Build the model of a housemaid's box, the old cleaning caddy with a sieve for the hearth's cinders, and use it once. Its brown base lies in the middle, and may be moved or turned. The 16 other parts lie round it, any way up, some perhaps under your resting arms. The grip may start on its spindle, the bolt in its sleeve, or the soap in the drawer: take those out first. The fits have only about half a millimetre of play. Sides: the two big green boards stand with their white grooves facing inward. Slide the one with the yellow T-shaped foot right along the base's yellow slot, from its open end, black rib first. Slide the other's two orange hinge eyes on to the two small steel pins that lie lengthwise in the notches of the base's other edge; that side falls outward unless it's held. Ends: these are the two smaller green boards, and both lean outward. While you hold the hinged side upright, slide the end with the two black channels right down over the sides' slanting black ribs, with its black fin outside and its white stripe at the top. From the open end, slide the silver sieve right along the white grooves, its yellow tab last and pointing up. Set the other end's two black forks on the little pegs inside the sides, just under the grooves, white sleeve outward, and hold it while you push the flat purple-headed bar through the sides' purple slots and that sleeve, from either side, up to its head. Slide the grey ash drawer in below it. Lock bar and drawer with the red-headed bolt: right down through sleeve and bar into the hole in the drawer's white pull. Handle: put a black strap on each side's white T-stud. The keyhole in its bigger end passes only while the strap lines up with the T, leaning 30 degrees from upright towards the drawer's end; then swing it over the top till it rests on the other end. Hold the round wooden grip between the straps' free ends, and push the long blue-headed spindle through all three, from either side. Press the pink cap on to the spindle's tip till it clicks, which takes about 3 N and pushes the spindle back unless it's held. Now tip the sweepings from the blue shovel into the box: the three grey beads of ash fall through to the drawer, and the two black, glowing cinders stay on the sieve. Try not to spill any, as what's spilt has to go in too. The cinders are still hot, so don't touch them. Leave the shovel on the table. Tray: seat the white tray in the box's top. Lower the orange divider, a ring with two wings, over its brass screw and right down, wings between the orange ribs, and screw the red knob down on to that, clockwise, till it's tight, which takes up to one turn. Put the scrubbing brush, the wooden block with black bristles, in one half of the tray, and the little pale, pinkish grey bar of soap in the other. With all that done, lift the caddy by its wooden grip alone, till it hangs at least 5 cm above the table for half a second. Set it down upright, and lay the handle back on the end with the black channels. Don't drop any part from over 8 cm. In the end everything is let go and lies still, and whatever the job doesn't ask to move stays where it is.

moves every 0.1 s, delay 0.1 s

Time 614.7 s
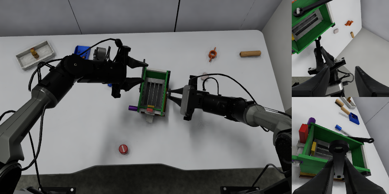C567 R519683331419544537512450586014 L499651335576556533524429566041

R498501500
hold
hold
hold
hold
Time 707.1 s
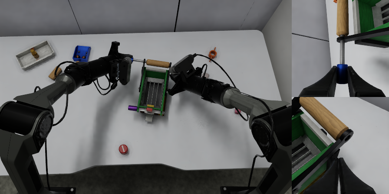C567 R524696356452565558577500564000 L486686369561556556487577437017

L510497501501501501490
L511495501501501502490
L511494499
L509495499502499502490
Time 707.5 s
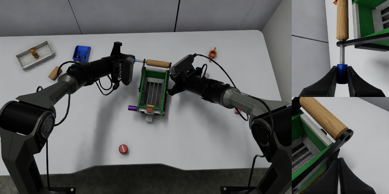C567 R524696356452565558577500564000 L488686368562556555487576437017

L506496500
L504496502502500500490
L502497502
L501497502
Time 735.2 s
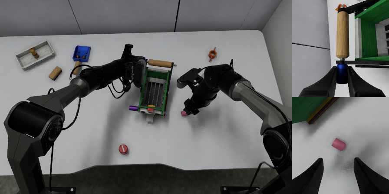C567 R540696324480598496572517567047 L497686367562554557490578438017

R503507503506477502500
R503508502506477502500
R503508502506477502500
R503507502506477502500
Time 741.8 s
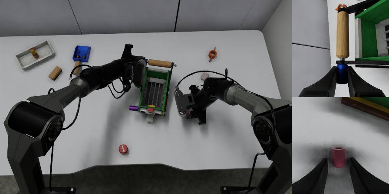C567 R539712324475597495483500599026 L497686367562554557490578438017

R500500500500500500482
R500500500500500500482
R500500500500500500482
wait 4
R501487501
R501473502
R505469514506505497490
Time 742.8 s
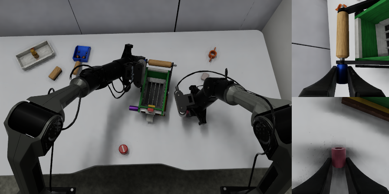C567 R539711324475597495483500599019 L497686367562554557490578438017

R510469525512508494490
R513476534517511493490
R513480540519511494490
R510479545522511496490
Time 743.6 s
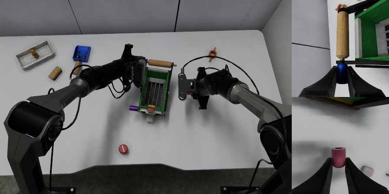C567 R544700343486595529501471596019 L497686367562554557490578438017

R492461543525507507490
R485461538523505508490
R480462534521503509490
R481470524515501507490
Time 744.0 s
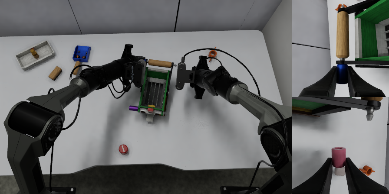C567 R540691356484583553510448585020 L497686367562554557490578438017

R485479515509501504490
R488486509505500502490
R491490506503500501490
R495493505
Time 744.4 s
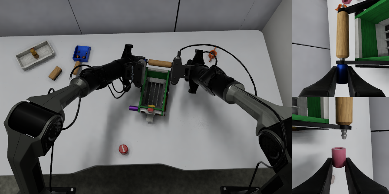C567 R536687359481579558512443581020 L497686367562554557490578438017

R498495504
R500495503
R501496503
R501495503
R501495503
R501495503
R501495503
R501495503
R501495503
R501496503
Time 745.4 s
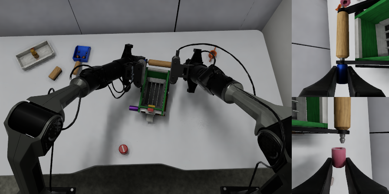C567 R535687359481579559512443581020 L497686367562554557490578438017

R500497502
R500498501
hold
hold
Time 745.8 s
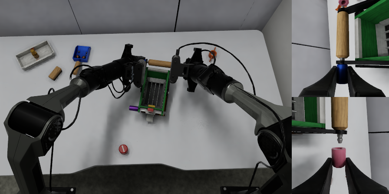C567 R535686359481578559512442581020 L497686367562554557490578438017

R498499501500501499490
R496498502
R496499502
R498500501
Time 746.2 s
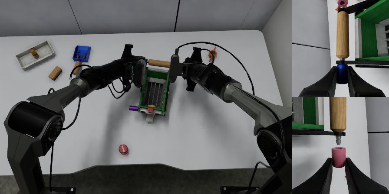C567 R535686360482578560512442580020 L497686367562554557490578438017

hold
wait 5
R498500500
R497500500
R496500500500501500490
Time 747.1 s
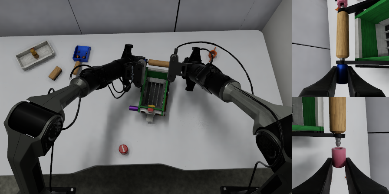C567 R534686360482578559512442580020 L497686367562554557490578438017

R496500500
R497500501
R497500501
R497500500
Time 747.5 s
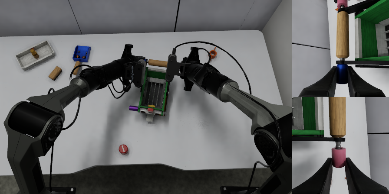C567 R533686360483578560513442580020 L497686367562554557490578438017

R496500500
R497500500
hold
hold
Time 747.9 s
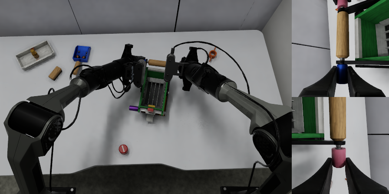C567 R532686360483578560513442580020 L497686367562554557490578438017

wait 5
R498500500
R496500501
R494500501
R493500502
R491500502
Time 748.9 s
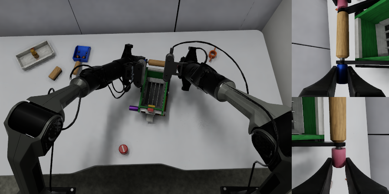C567 R531686360484579559513442581020 L497686367562554557489578438017

R489500502
R488500502
R486499502500498502490
R487499502501497502490
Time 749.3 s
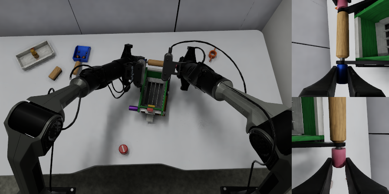C567 R531686361486580559513443581020 L497686367561555557489577438017

R488498501501497502490 L502499499
R488498501501497503490 L502499499
R488498501501498503490 L502499499
R488498501502498503490 L502499500
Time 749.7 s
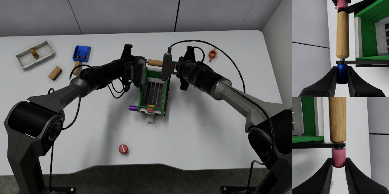C567 R530686361486580558513443581020 L497686367561555557489577438017

R489498501502498503490 L502499499
R489498501502498503490 L502499500
R489498501502497503490 L502499499
R489498501502497503490 L502499499
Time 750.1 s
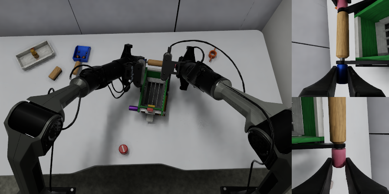C567 R530687361486580558514443581020 L497686367561555557489577438017

R489498501502497503490 L502499500
R489498501502497503490 L502499499
R489499501502497503490 L502499499
R489498501502497503490 L502499500
R489498501501497503490 L502499500
R489498501501497502490 L502499499
R488499502502497504490 L502499499
R488500503502497505490 L502499499
R489500503502497506490 L502499500
R488500503502496507490 L502499499
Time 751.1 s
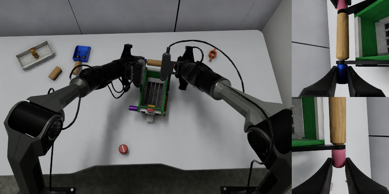C567 R529687361484580558513443581020 L496686367561555557490577437017

R488500503502496506490 L502499499
R489500502502497505490 L503498499
R489499502502498504490 L503498499
R489499501502498504490 L504498499
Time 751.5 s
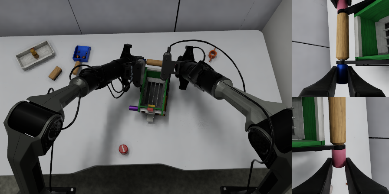C567 R529687361481579558513443581020 L496686367561555557490577437017

R489500501502498504490 L503498499
R489500501502498504490 L504498499
R489499501502498504490 L504498499
R489499501502498503490 L504498499
R489499501502498503490 L504498499
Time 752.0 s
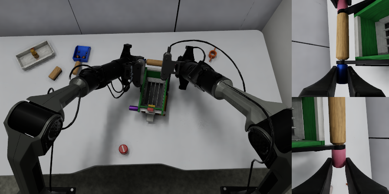C567 R529687362481579558514443581020 L496686367561555557490577437017

R490499501502498503490 L504498499
R490499501502498503490 L503498499
R489500501502498503490 L503498499
R489499501502498503490 L504498499
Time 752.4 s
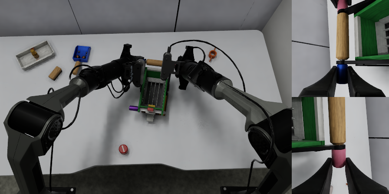C567 R529687362481579559514443581020 L496686367561555557490577437017

R486499501501498502490 L504498499
R484499501 L504498499
R484499501 L504498499
R483499501501499501490 L504498498
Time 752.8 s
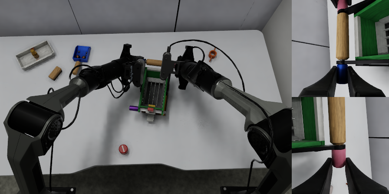C567 R529687362482579558514443581020 L496686367561555558490577437017

R481498501501499500490 L504498498
R481498501 L504498498
R482499500502498502490 L505498498
R482499500502497503490 L505498498
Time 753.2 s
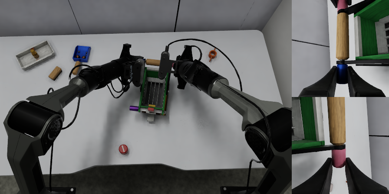C567 R528687362486580558514444581020 L496686367561555558491577437017

R482499500502497504490 L504498498
R482499500502496504490 L505498498
R482499500502496504490 L505498498
R482499500502496504490 L504498498
R482499500502496504490 L504498498
R482499500502496504490 L505498498
R482499500502496504490 L505498498
R482499500502496504490 L505498498
R482499500502496504490 L505498498
R482499500502496504490 L505498498
R480498501502496503490 L504498498
R477497502502495501490 L504498498
R478498502502495502490 L504498498
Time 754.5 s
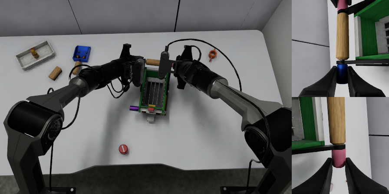C567 R528687362487580558514443581020 L496686367561555558491577437017

R478498502502495503490 L504498498
R478498502503495504490 L504498498
R478498502503495504490 L504498498
R478498502503495504490 L504498498
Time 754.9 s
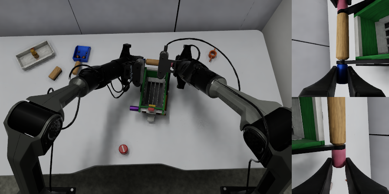C567 R528686362488581558513444582020 L496686368560555558491577437017

R478498502503495504490 L504499498
R478498502503495504490 L503498499
R478498502503495504490 L504499498
R478498502502495504490 L504499498
R478498501502495504490 L504499498
R478498502503495504490 L504498498
R478498502503495505490 L504499498
R478498501503495505490 L504499498
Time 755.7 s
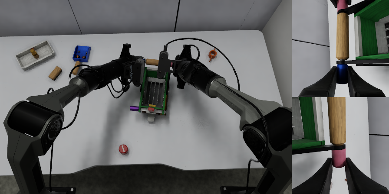C567 R528686362489581558513444582020 L496686368560555558491577437017

R500500500500500500490 L504498498
L504498498
L504499498
R498500500 L503499498
R497500500 L503498499
R503500500 L503499499
R506500500 L503499499
R507500500 L503498499
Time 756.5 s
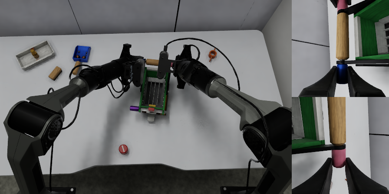C567 R529686362489581557513444582020 L496686367561555558491577437017

R508500501 L502498499
R509500501
R511500500
R511500500501500503490
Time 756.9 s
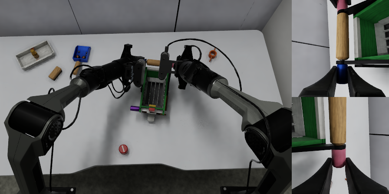C567 R529686361488581558511444582020 L497686367561555557490577437017

R511499500501499504490
R507499501502497506490
R504498501503496507490
R504498501503497505490 L498500501
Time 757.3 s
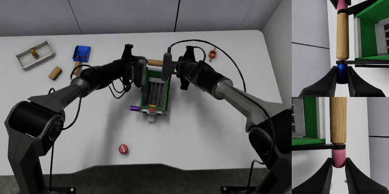C567 R530686361482579558511443581020 L497686367561554557490577437017

R504498501502499503490 L498500501
R504498501 L498500501
R504498501 L498500501
R505498501 L498500501
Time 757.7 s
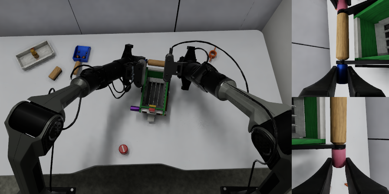C567 R530686361479578559511442581020 L497686367562554557490577438017

R505498501 L498500501
R505498501 L498500501
R504498501 L498500501
R504498501 L498500501
R504498501 L498500501
R504498501
R505498501
R504498501
R506498500
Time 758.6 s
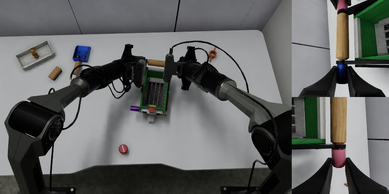C567 R530686361479578559510442581020 L497686367562554557490577438017

R507498498500502502490
R509498497500502502490
R509499497500503502490 L498501501
R509499498 L497501501
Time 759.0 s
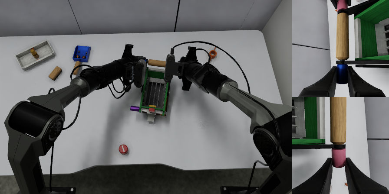C567 R530686361478577559512442580020 L498686367563554557490578438017

R508500498 L497502502
R507500499 L497502502
R507500499 L496502502
R507501499 L496502502
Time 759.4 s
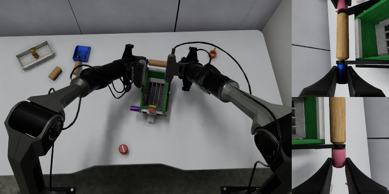C567 R531686360477577560513442580020 L498685366563553556490578438017

R507500499 L496502502
R507500499 L496502502
R507500499 L496502502
R507500499 L496502502
R507500499 L497502502
R506501499 L497502502
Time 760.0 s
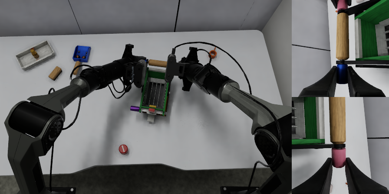C567 R531686360477577560514442580020 L498685366563553556490578438017

R506501500 L496502502
R505501500 L496502502
R505501500 L496502502
R505501500 L495502502
R505501500 L495502502
R504501501 L495502503
R504501501 L495503502
R505501501 L495502502
R505501500 L495502502
R505501500 L495502502
R505501501 L495503502
R506501500 L495502503
R508501499 L495502502
R509500498 L495502502
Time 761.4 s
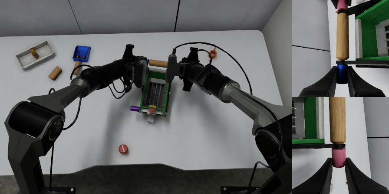C567 R531686360477577560514442580020 L499685366563553556489578438017

R511500498499501498490 L495502503
R511501498498502498490 L494503503
R512501498498502498490 L494503503
R512501498498503498490 L493503504
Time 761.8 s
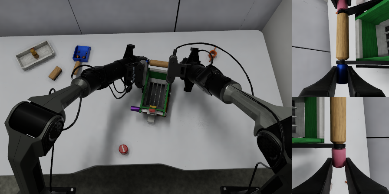C567 R532685359477577560513441580020 L499685366564553556489578438017

R511501498498503498490 L493504504
R510501499498503499490 L492504504
R510501499498502499490 L492504504
R510502499498502498490 L492504504
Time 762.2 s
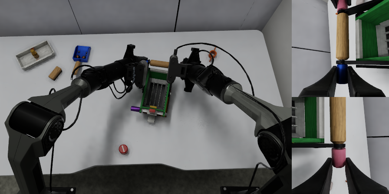C567 R532685359477577560513441580020 L500685366564553556489578438017

R510502499498502498490 L492504504
R510502499498503498490 L492504504
R510501500498503498490 L492504504
R509502500498503498490 L492504504
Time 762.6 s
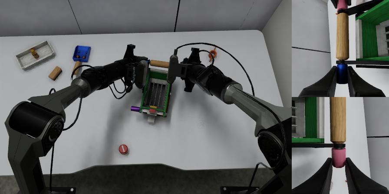C567 R532685359477577560513441580020 L500685366564553556489578438017

R510502499498502498490 L492504504
R509501500498502498490 L493504504
R509502500498502498490 L494503503
R510501500498502498490 L495503503
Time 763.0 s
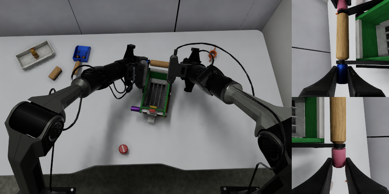C567 R532685359477577560513441580020 L500685366564553556489578438017

R510501500498502499490 L495503503
R510502500498503499490 L495503503
R510501500498503499490 L495503503
R509501500498503498490 L495503503
